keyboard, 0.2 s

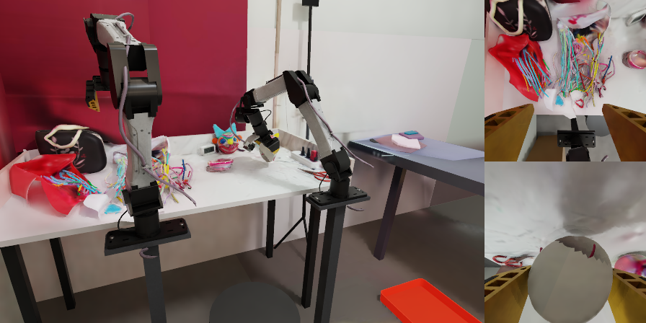R 122 370 1219, 40 90 18, -42 1 91, 88. L -388 137 889, -18 88 43, 93 1 36, 94. Camera 452, 0 33 94, 100 -1 0

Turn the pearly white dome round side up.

R> d2 f5 i3 q4 l6 x4
